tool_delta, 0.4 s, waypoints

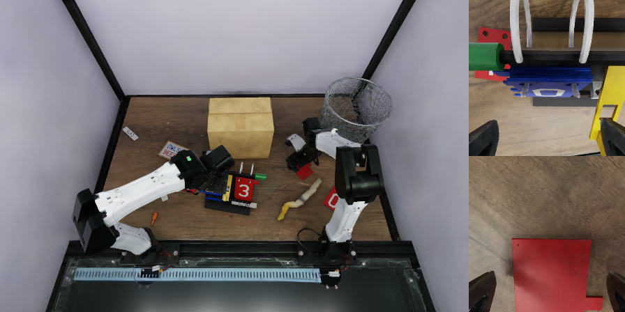R 256 935 535, -12 98 18, 81 -1 58, 86. L -90 783 370, 6 94 33, 99 0 -16, 76. Camera 959, -1 86 52, 100 1 0

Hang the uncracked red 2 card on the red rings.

R497501511502498501499 L500500500500500500501
